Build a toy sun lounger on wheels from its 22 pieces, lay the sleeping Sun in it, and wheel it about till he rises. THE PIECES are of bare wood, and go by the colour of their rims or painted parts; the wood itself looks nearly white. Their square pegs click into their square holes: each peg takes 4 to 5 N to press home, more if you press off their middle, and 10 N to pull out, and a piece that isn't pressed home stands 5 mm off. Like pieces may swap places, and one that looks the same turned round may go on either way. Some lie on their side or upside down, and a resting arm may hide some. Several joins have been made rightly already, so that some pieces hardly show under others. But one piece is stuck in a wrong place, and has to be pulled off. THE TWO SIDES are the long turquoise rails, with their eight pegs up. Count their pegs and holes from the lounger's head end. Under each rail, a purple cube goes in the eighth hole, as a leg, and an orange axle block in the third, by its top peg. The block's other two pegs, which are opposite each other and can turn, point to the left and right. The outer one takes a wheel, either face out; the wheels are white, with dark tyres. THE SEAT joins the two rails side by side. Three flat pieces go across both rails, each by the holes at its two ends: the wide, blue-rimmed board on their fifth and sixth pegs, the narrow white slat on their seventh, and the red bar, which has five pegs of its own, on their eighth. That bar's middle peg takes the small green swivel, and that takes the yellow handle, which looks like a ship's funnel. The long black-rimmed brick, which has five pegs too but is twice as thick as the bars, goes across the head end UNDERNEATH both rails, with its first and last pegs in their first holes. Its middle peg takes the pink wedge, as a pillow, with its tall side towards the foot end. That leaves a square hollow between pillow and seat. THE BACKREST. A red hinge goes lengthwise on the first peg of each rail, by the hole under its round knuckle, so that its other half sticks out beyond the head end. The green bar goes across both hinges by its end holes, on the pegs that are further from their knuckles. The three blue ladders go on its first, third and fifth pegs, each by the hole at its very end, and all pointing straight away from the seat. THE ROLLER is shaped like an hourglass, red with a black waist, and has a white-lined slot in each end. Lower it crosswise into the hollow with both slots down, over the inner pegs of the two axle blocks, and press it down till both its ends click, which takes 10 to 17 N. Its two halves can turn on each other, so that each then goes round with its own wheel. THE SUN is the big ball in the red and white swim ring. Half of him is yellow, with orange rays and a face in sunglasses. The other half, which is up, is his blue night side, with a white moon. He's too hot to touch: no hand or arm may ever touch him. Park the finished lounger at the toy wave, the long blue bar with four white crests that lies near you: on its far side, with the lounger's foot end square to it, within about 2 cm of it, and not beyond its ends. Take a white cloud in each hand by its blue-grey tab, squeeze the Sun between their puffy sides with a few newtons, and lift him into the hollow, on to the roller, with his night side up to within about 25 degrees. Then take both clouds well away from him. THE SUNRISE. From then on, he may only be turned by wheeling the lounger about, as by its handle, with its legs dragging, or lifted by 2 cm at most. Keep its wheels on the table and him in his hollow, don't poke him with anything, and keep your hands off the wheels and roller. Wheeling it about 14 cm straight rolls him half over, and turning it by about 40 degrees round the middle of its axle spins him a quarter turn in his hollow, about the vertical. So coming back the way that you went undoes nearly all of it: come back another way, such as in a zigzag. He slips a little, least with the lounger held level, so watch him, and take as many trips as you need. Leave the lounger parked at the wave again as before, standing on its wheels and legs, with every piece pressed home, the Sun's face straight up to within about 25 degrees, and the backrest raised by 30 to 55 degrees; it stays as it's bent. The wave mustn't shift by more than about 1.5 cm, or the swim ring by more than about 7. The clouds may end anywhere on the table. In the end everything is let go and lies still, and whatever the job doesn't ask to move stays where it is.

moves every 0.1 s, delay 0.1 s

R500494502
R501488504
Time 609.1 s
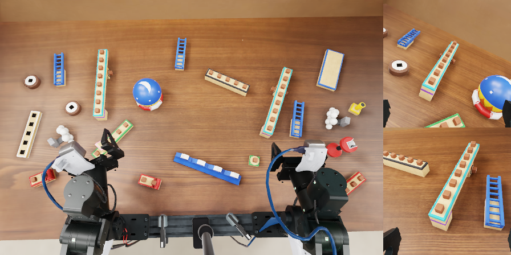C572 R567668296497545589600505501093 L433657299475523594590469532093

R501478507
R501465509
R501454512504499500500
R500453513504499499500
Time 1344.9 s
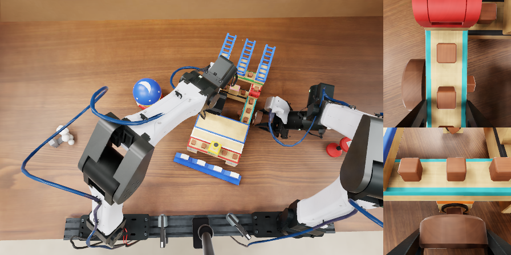C572 R553690322426563525533500594051 L513683334513594531594498466031

R506502500 L501500498
R505502500 L501500498
R504502499
R503502499
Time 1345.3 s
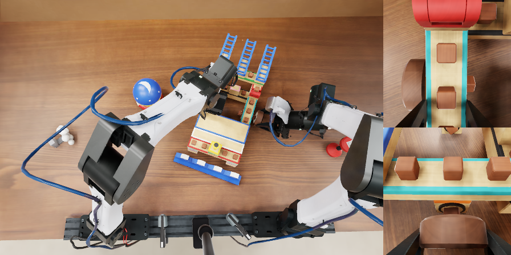C572 R554690322426563526533500594051 L514683334514594530594497465031

R502502499
R502502499
R501502499
hold
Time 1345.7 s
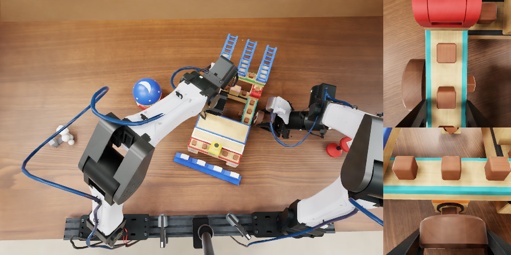C572 R554690322427563526533499594051 L514683334514594530594497465031

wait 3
R501500498500501499490
R502499498 L498500501
R502499497 L498500501
R501499497 L498500501
R501499497 L498500501
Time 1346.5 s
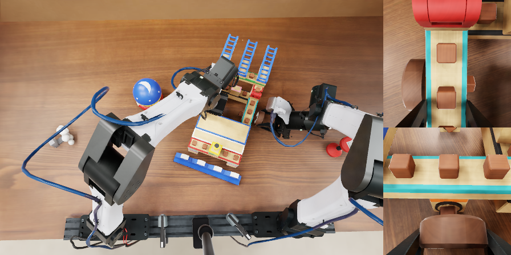C572 R555691322427563526533499594051 L515683333514594530594497465031

R500499497 L498500501
R500499497 L498501501
R500499497 L498500501
R500499497 L498501501
R500499498 L498501501
L498501501
L498501501
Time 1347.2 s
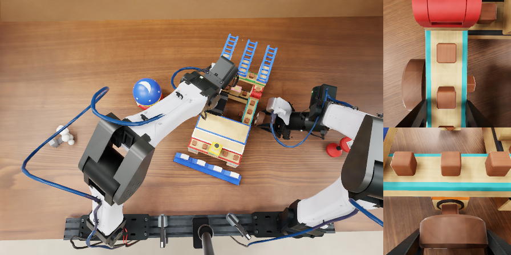C572 R555691322427563526534499594051 L514683333514594530594497465031

L498501501
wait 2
R500499499
R499498499
hold
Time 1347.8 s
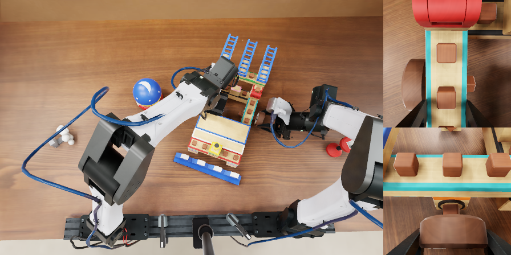C572 R555690322427563527534499594051 L514683334514594530594497465031

hold
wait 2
R497501499
R495501500499499500490
R494500500
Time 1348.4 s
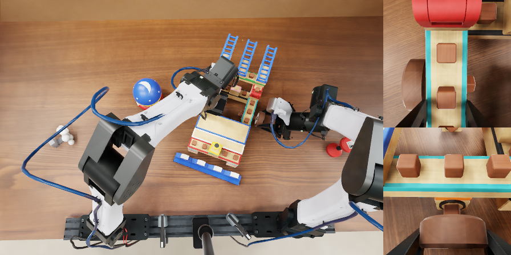C572 R555690321427563527534499594051 L514683334514594530594498465031

R494500502
R494499502
R493499502499499501490
R495499503
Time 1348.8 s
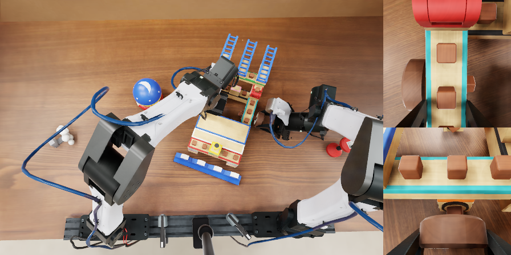C572 R554690321427564526534500594051 L514683334514594530594498465031

R496499503
R496499503
R496499503
R496499503
R497499503
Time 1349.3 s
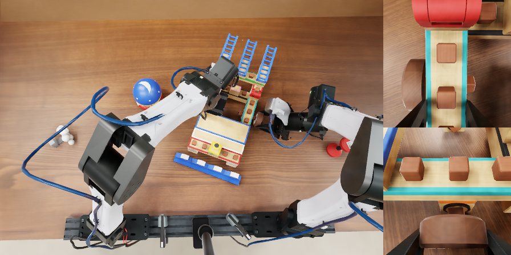C572 R554690321427564525533501594051 L514683334514594531594498465031

R498499503
R498499503
R498499503
R499499503
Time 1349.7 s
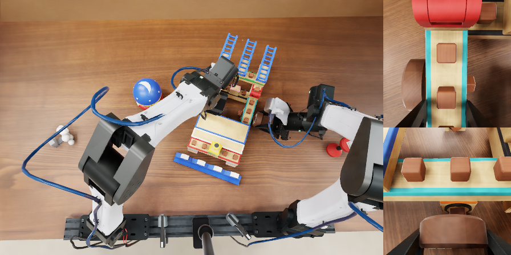C572 R553690321427564525533501594051 L514683334513594531594498465031

R499498502
R499499502
hold
L502501498
L502501498
L502500498
L502501498
R503500500501501500490 L502501498
R506500500 L502500498
R508500500 L502500498
R507500500 L502500498
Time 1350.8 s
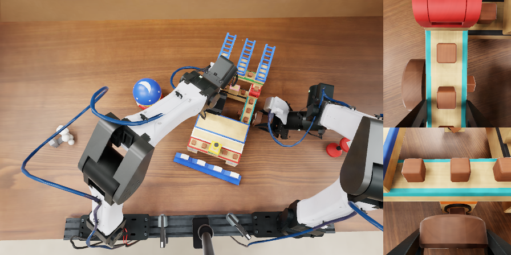C572 R553690322427564525533500594051 L513683334513594531594498466031

R506500500 L502500499
R505500500 L501500499
R505501500
R505501500
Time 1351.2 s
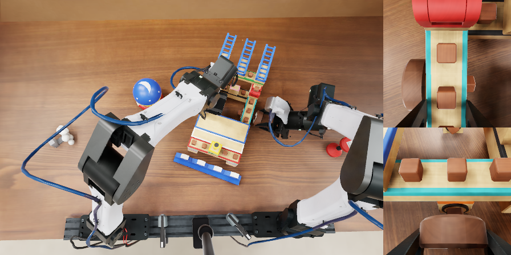C572 R554690322427563526533500594051 L514683334513594531594498466031

R504501499
R503501499
R502501499
R501501499
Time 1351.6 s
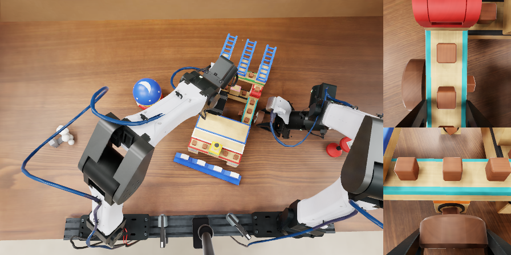C572 R554690322427563526533499594051 L514683334514594530594497465031

hold
hold
hold
hold
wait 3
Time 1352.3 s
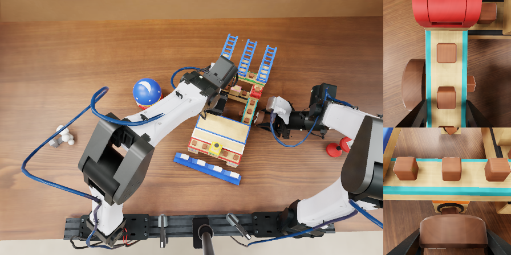C572 R554690322427563526533499594051 L514683334514594530594497465031

R500501499503500498490
R498500498506500496490
R498500495508500495490
R497499491509500495490
R498499492508501496490 L498500501
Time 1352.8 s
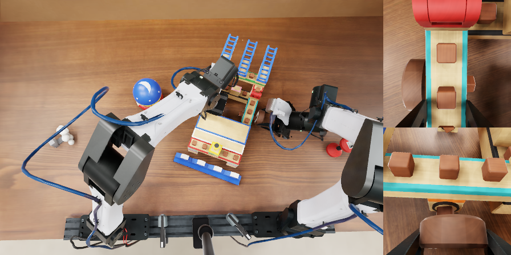C572 R555690323429563531533490594051 L514683333514594530593497465031

R498500492505501497490 L498500501
R497501492 L498500501
R497500494
R497500495
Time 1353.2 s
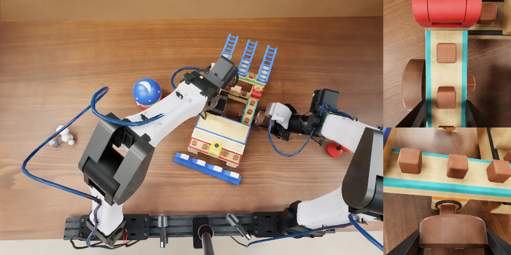C572 R555690322431563536533483593051 L514683334514594530593497465031

R497500495
R497500495
R497500496
R498500497
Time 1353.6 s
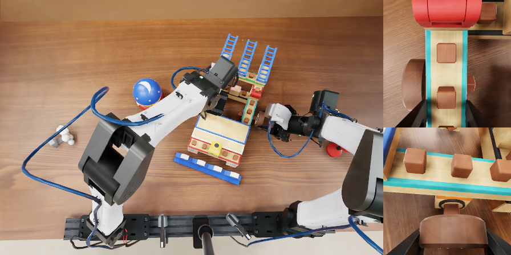C572 R555690322432564536533483593051 L514683334514594530594498465031

hold
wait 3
R499500501
R498500502
R496500502
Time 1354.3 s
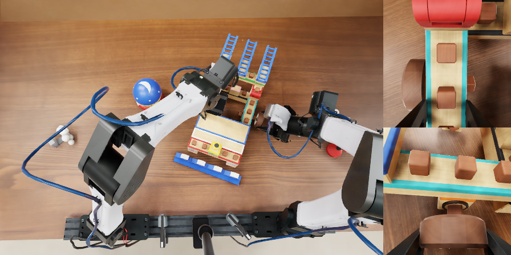C572 R555690321432564536533483593051 L514683334514594530594498465031

R496500501
R496500501499500501490
R496500500
R497499500
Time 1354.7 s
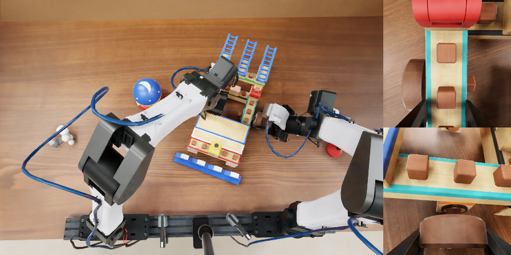C572 R554690322432564536533483593051 L514683334513594531594498465031

R497499500
R497499500
R497499500
R497499500
R497499500
R498499500
R498499500
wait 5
R501501500
R504502500
R505502501
R506503501501500501490
